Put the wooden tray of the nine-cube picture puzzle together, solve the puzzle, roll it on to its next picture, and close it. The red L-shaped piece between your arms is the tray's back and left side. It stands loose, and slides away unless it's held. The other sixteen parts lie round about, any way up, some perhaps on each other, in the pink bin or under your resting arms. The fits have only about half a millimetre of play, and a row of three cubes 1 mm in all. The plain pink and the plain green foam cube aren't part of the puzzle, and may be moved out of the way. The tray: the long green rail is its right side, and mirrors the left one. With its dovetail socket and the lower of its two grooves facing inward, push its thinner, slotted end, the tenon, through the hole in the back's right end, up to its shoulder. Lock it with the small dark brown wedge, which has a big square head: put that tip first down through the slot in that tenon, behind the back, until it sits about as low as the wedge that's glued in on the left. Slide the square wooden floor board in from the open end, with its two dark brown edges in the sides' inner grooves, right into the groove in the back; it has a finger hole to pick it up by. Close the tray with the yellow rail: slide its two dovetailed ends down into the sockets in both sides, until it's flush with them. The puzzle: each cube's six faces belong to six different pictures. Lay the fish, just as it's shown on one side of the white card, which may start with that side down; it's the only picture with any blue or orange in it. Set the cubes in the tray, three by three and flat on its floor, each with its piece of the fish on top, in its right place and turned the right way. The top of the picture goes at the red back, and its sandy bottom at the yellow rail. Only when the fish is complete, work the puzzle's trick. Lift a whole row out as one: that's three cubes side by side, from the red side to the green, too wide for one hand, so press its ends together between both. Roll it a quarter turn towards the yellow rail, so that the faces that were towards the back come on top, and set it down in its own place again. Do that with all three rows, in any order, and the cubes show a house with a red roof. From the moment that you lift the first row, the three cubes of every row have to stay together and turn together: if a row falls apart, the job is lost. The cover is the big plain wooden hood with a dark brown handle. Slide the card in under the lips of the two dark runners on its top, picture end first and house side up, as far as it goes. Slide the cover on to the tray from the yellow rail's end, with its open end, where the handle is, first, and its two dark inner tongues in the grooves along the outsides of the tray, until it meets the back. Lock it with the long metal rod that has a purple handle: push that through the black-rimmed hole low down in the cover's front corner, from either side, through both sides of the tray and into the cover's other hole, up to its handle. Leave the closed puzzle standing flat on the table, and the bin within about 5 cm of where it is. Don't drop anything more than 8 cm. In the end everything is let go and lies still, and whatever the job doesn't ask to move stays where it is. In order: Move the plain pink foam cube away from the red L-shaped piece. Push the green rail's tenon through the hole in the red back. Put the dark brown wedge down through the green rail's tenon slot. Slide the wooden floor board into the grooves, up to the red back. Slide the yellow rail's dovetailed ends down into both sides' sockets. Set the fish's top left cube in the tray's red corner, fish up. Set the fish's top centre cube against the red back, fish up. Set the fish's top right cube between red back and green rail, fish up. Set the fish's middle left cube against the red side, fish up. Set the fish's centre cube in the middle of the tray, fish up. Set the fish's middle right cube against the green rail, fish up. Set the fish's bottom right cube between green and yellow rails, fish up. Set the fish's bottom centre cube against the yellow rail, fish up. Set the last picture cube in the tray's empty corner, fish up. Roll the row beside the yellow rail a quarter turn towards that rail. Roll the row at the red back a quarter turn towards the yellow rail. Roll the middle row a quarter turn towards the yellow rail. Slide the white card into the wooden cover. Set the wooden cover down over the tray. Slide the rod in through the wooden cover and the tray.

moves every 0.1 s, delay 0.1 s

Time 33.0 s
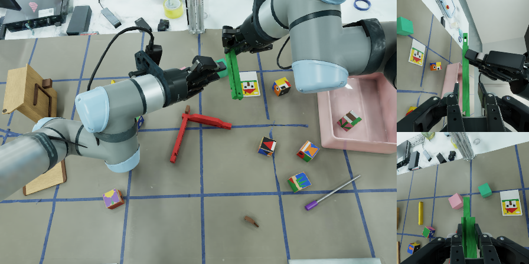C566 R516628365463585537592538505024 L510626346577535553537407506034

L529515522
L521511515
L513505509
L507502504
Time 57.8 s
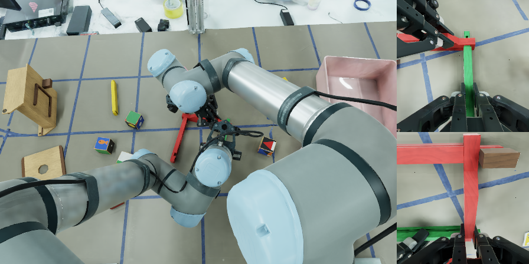C566 R509695345548587487526500596015 L512699322512587548597501474014

L501500503
L501500503
L501500503
L501500503
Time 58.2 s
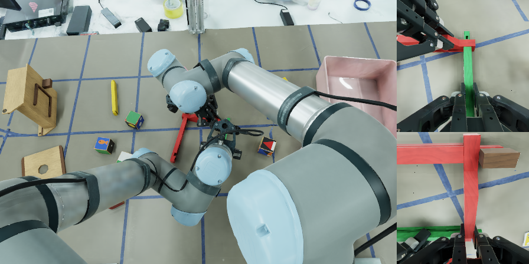C566 R509695345548587487526500596015 L512699323512587548597501474014

L501500503
L501500502
L500499502
hold
hold
hold
L500500500
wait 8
R500500499500500500520 L500500500500500500518
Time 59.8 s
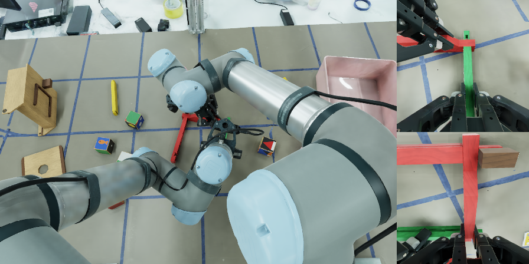C566 R509695345548587487526500596015 L512699324512587547596501474014

R500500499500500500520 L500500500500500500518
R500500499500500500520 L500500500500500500518
R500500499500500500520 L500500500500500500518
R500499500500500500514 L500500500500500500513
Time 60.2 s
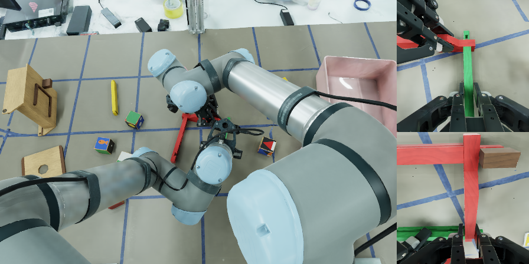C566 R509695345548587487526500596035 L512699324512587547596501474032

hold
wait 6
R493488502 L497483491
R486476504 L495465481
R480465505 L487447476
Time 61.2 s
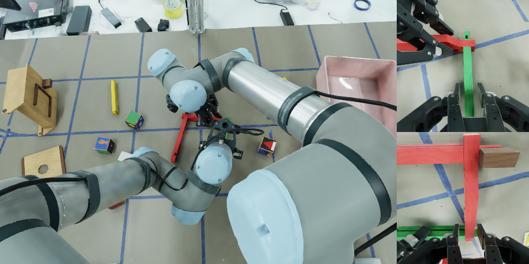C566 R509694345548587487527500596035 L512698323512587547596501474032

R476458506 L479434475
R480466505 L481445480500500500539
R486476503 L485460487500500500539
R492486501 L491476492500500500539
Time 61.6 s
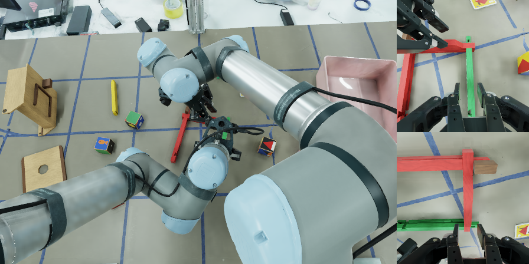C566 R503684347548587487527500596035 L507683317512587547596501474039

R496494500 L495486496500500500539
R498498500 L497492497500500500526
L499496498502515509510
L499498499504531517500
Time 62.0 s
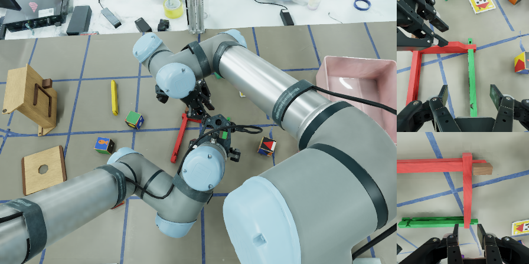C566 R503683347548587487527500596035 L507680317512587548596501473071

L499499499506545525500
L500499499507554530500
L500499499508559532500
L500499499508562534500
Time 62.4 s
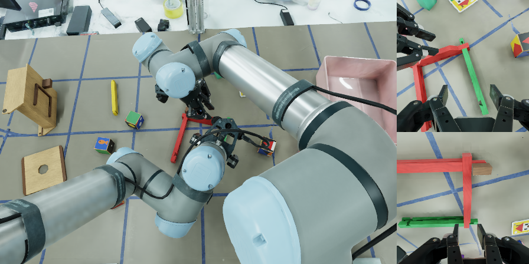C566 R503683347548587487527500596035 L506680317512587547577522440071

L500499500507547526500
L500499500505533518500
L500499500503518510500
L500499500501509505500
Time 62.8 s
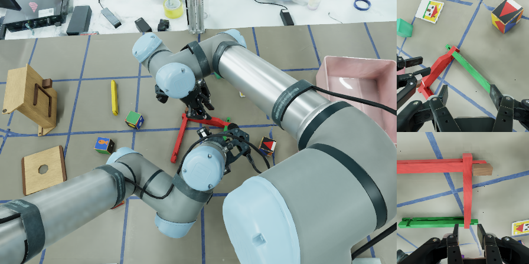C566 R503683347548587487526500596035 L507680317512587547544538419071

L500499499501504502500
hold
hold
hold
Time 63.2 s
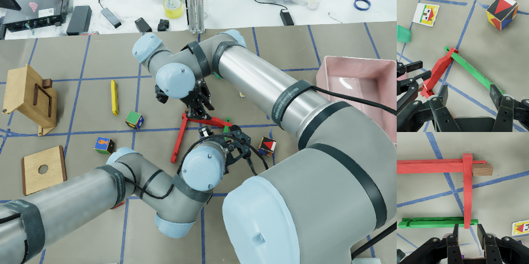C566 R503683347548587487526500596035 L507680317512587548540540417071

L490498502499500501500
L463493507497500503500
L425487512493500506500
L385482511489501507500
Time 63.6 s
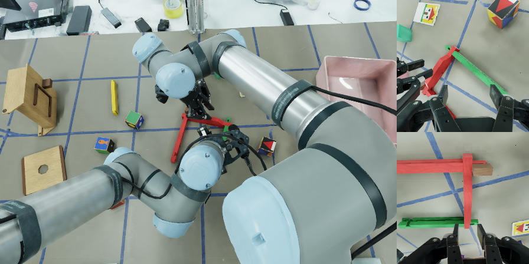C566 R503683347548587487526500596035 L502679318511588547539539417071

L400485508490501506500
L379484498488501506500
L368485484487501504500
L393488483489501503500
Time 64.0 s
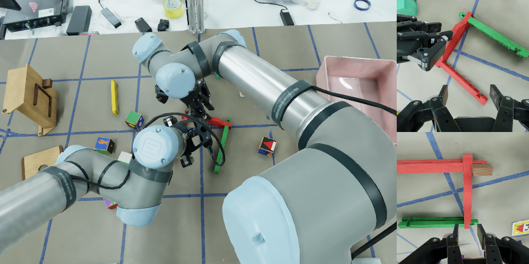C566 R503683347548587487526500596035 L474675320506592538537534413071

L388490471488501502500
L396493462489500500500
L405495458489500499500
L425497462491500498500
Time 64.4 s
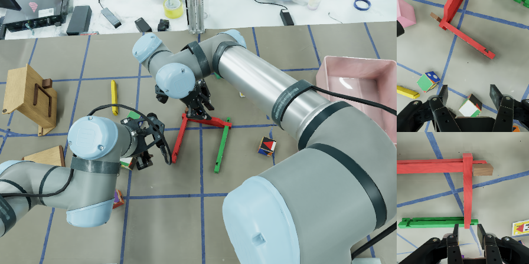C566 R503683347548587487526500596035 L447672313505596529536526410071

L450499472494500498500
L471500482497500498500
L486500490
L493500495
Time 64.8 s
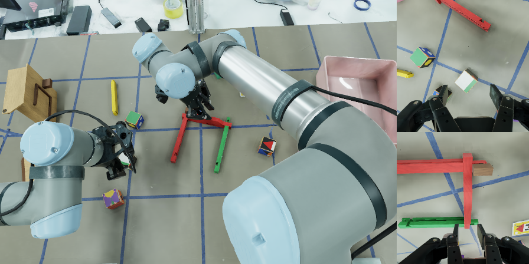C566 R503683347548587487526500596035 L435672307506597525536521409071

L497500498
hold
hold
hold
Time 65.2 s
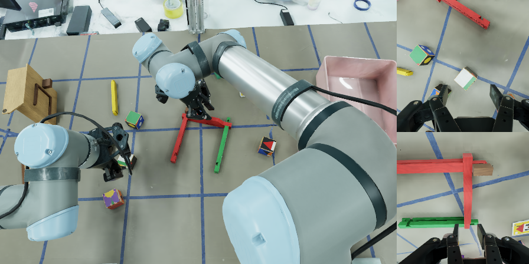C566 R503683347548587487526500596035 L434672306506597525536521409071

hold
L494502500499500501500
L478507504497500502500
L453514508495500504500
L424523510493500506500
L397530509491500507500
L376536502489500507500
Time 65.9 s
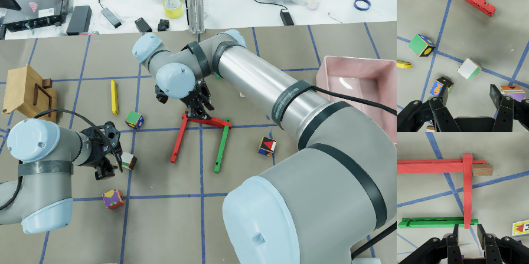C566 R503683347548587487526500596035 L418677308502598520535518408071

L399529499491500505500
L392531489489501504500
L389532479489501502500
L384534470488501501500
